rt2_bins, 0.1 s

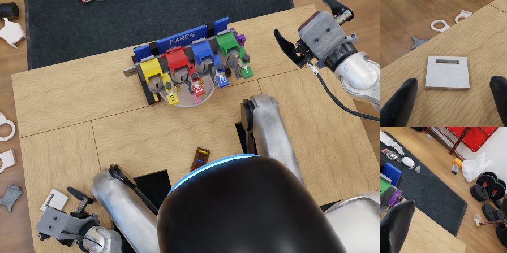R 334 -273 468, 96 7 -27, 21 -82 53, 85. L 204 335 206, 68 55 -49, 63 -77 1, 79. Camera 118 34 942, 21 -9 -97, -38 -92 0

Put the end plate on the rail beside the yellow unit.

0 128 128 128 128 128 128 0 131 132 125 128 129 128 15
